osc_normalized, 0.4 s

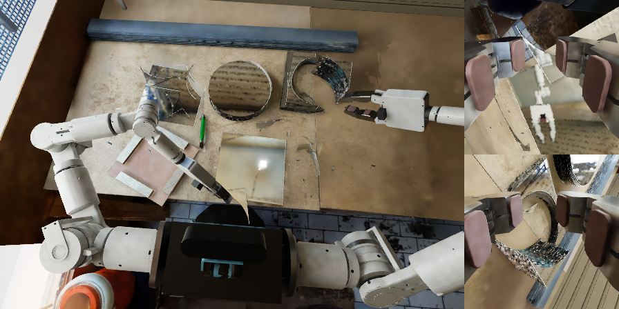R 623 -458 198, 44 63 -64, 40 50 77, 51. L 203 27 89, -31 -56 -77, 43 64 -64, 51. Camera 68 -9 1088, 31 2 -95, 8 -100 1

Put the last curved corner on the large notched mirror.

[0.000, 0.000, 0.000, 0.000, 0.000, 0.000, 0.00, 0.007, -0.121, -0.062, -0.045, 0.037, 0.050, 0.00]
